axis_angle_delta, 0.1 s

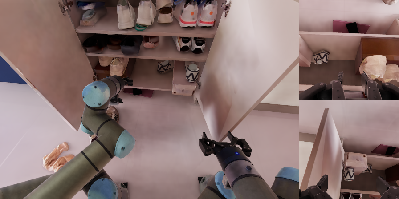R 149 -198 246, 85 -12 -51, 10 99 -6, 88. L 475 173 264, 83 -13 -54, 16 99 -1, 36. Camera -66 53 746, 63 -1 -78, -6 -100 -3

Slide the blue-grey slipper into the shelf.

left position: 3.6 -0.5 0.6; rotation: -0.14 -0.95 -0.29 8.3; gripper: 1.0
